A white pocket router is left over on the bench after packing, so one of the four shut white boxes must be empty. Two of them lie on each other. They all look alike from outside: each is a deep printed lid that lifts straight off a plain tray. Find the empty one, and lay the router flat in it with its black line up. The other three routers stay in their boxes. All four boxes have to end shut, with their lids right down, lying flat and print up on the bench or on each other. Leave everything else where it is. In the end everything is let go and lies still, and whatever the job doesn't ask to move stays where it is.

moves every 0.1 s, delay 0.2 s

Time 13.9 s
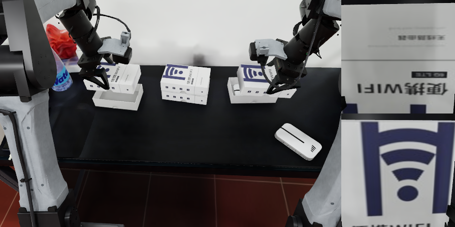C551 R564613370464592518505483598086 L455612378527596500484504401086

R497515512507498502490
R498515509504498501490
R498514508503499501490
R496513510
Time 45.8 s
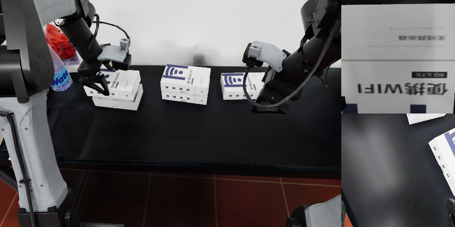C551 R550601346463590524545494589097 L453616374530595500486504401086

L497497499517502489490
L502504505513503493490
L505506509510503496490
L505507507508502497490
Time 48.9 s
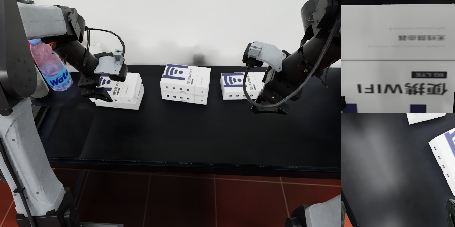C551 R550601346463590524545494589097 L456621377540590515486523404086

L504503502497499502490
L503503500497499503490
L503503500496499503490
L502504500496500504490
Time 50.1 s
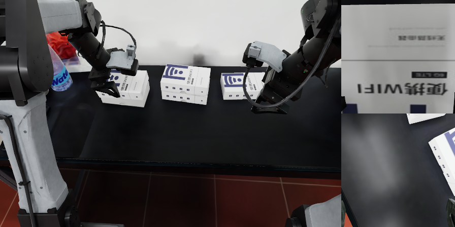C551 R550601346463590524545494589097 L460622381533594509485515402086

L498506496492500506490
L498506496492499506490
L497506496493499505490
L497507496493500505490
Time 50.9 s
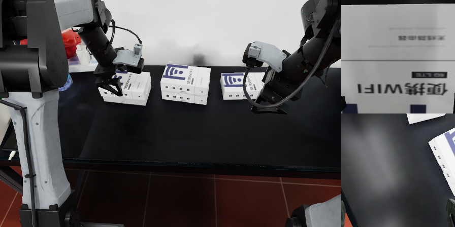C551 R550601346463590524545494589097 L461624383528596501484506401086

L496505495497500503490
L496505495497500503490
L496504495497500502490
L496504495497500502490
L497503495497500502490
L497502495498500502490
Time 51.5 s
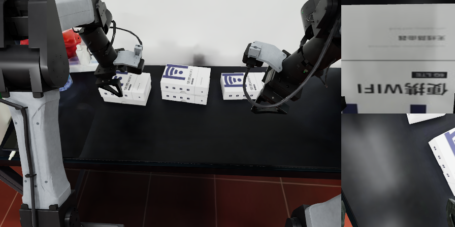C551 R550601346463590524545494589097 L461625383527596500484505401086

L497502496
L497502496
L498501496
L499501497
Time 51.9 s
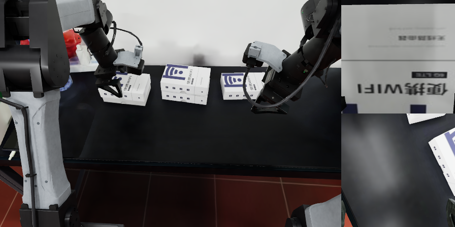C551 R550601346463590524545494589097 L461625383526597500484504401086

L500501498
L500501498
hold
hold
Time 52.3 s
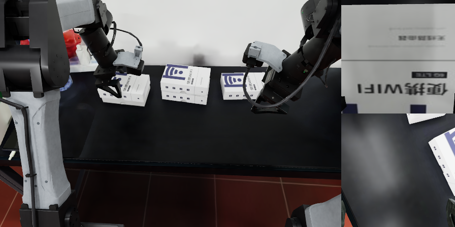C551 R550601346463590524545494589097 L461625382525597499484503401086

hold
hold
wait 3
L500499501500500499514
L501499501500500499514
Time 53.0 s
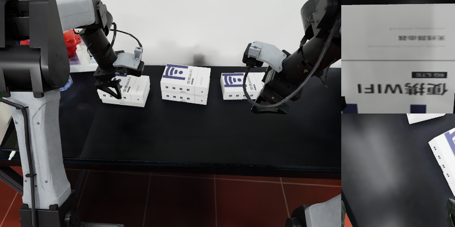C551 R550601346463590524545494589097 L461626382525597498484502401086

L501499501500500499511
L502499502
L501499502
L501499502
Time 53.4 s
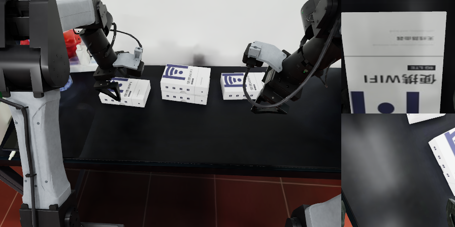C551 R550601346463590524545494589097 L460626381525597498484502401098

L501480500
L501461498
L495450492
L488448483
L477457473500497500500
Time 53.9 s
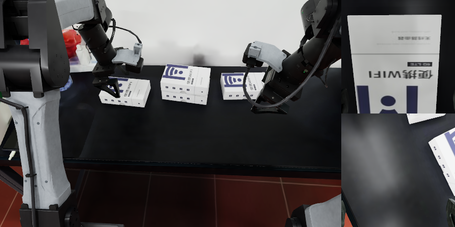C551 R550601346463590524545494589097 L461619382525597498484502401098

L467461472501493500500
L464468472502491500500
L472478477501493500500
L477484481501494500500
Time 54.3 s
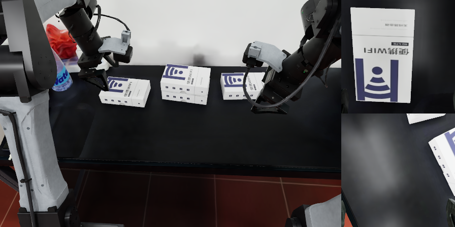C551 R550601346463590524545494589097 L452609375526597499491501400098

L481488485502495500500
L481489486502495500500
L482487488503495500500
L485487491504496500500
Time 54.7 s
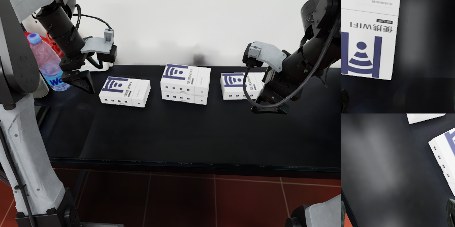C551 R550601346463590524545494589097 L444607369526597500500500400098

L489488492503497500500
L491489493503498500500
L492490494503498500500
L492490493503498500500
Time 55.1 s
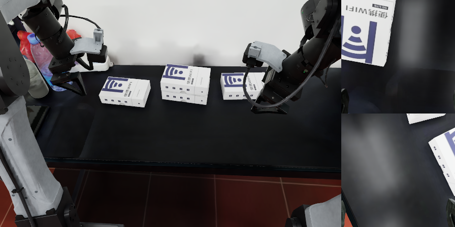C551 R550601346463590524545494589097 L441606368526597501504500400098

L491489492503498500500
L493489494503498501500
L496490495
L498492496
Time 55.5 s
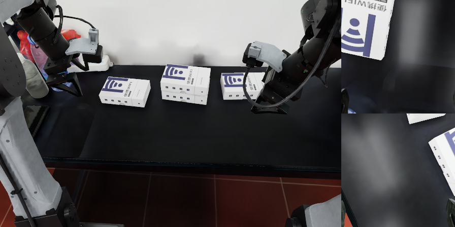C551 R550601346463590524545494589097 L438605367526597502507501400098

L498493496
L498492497
L498492497
L498493498
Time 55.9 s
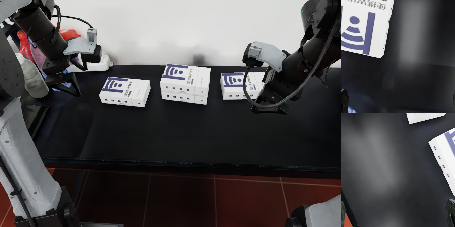C551 R550601346463590524545494589097 L438605366526597502507501400098

L498496498
hold
hold
hold
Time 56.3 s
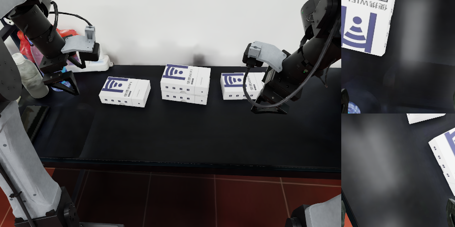C551 R550601346463590524545494589097 L438602366525597505507503400098

hold
hold
hold
hold
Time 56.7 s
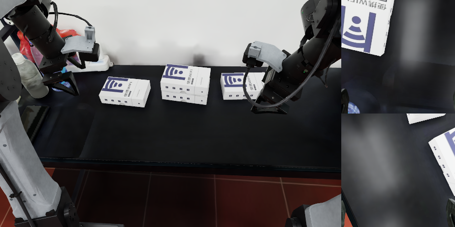C551 R550601346463590524545494589097 L438603366525597505507503400098

hold
hold
hold
hold
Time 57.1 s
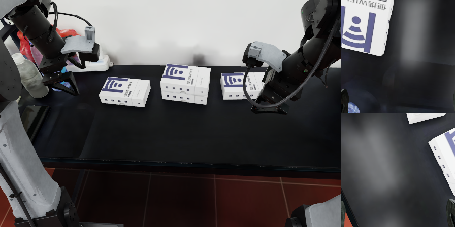C551 R550601346463590524545494589097 L438603366525597505507503400098

hold
hold
hold
hold
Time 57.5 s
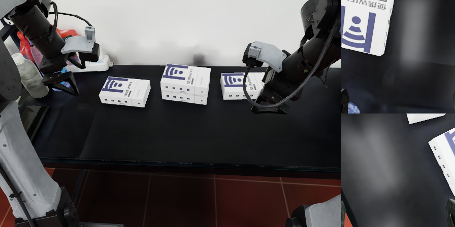C551 R550601346463590524545494589097 L438603366525597505507503400098

done
